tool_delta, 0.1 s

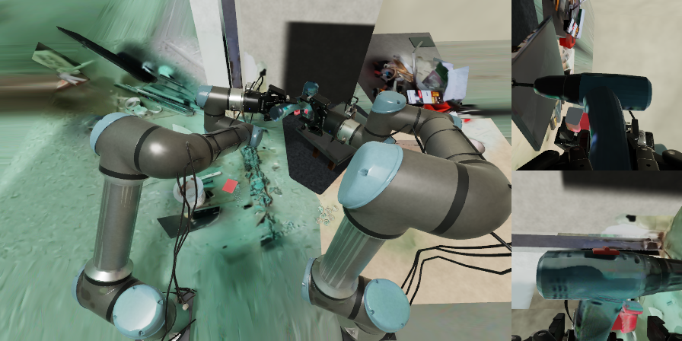R 149 651 720, -72 9 68, 7 100 -6, 87. L 117 637 710, 99 11 -7, 11 -99 5, 42. Camera 963, -1 82 57, 100 1 0

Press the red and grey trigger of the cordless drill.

R501501505500500500500 L500500500500500500459
